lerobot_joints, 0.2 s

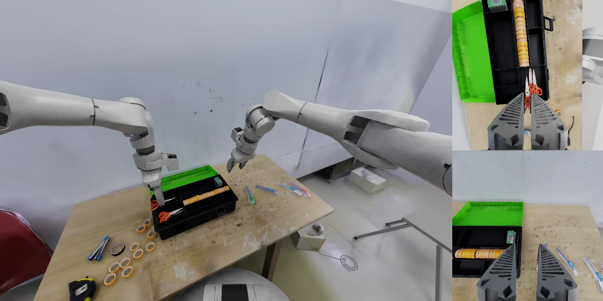R joints 8 -24 -76 -68 109 -62 -37, 537 -18 191, 41 20 -89, 44 -90 0, 58. L joints -36 54 121 -101 -41 58 -50, 367 291 155, 1 0 -100, -94 -35 -1, 16. Base. Camera -120 26 672, 87 0 -50, -1 -100 -1
{"right_j1.pos": 7.7, "right_j2.pos": -23.7, "right_j3.pos": -76.1, "right_j4.pos": -68.4, "right_j5.pos": 108.9, "right_j6.pos": -61.9, "right_j7.pos": -37.3, "right_grip.pos": 48, "left_j1.pos": -36.0, "left_j2.pos": 53.5, "left_j3.pos": 121.2, "left_j4.pos": -100.6, "left_j5.pos": -41.0, "left_j6.pos": 57.7, "left_j7.pos": -50.1, "left_grip.pos": 13, "forward.pos": 0.0, "left.pos": 0.0, "turn_left.pos": 0.0}

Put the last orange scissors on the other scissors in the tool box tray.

{"right_j1.pos": 7.7, "right_j2.pos": -23.7, "right_j3.pos": -76.1, "right_j4.pos": -68.4, "right_j5.pos": 108.9, "right_j6.pos": -61.9, "right_j7.pos": -37.3, "right_grip.pos": 49, "left_j1.pos": -31.9, "left_j2.pos": 51.4, "left_j3.pos": 115.7, "left_j4.pos": -100.9, "left_j5.pos": -45.3, "left_j6.pos": 64.1, "left_j7.pos": -45.1, "left_grip.pos": 10, "forward.pos": 0.0, "left.pos": -0.1, "turn_left.pos": 0.0}
